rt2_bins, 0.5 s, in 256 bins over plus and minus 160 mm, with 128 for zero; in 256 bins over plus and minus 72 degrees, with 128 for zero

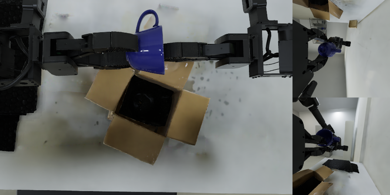R 308 18 283, -9 99 -14, 8 -13 -99, 9. L 300 72 304, 9 -95 31, 7 32 94, 66. Camera 134 212 925, 13 -25 -96, 5 -96 26

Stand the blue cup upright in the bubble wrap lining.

0 127 128 127 128 128 128 255 128 128 127 128 128 128 43
